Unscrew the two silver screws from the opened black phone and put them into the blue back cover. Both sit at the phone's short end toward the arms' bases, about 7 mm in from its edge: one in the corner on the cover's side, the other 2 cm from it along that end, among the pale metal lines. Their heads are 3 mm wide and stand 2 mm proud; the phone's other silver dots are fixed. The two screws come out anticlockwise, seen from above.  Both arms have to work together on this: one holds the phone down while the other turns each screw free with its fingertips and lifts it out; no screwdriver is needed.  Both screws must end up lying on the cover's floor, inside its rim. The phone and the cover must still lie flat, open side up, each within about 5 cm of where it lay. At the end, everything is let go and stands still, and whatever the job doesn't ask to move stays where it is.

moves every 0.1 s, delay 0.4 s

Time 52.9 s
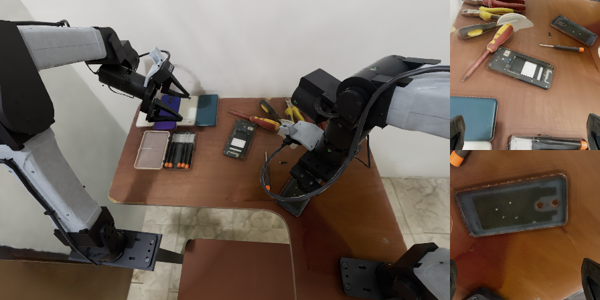C559 R548615303503600500574498567097 L469606350584553490497487401097

hold
hold
hold
hold
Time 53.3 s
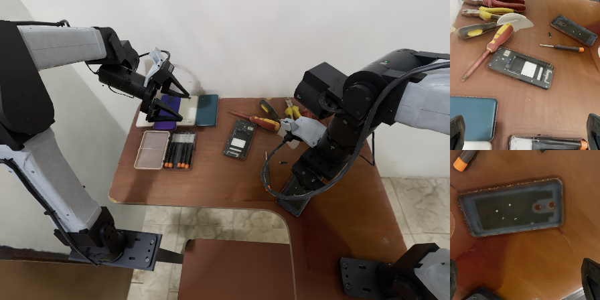C559 R548612303501600502574498567097 L469606350584553490497487401097

hold
hold
hold
hold
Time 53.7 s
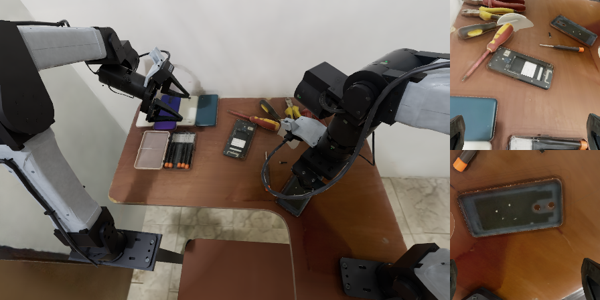C559 R548612304501600502574498567097 L469606350584553490497487401097

hold
hold
hold
hold
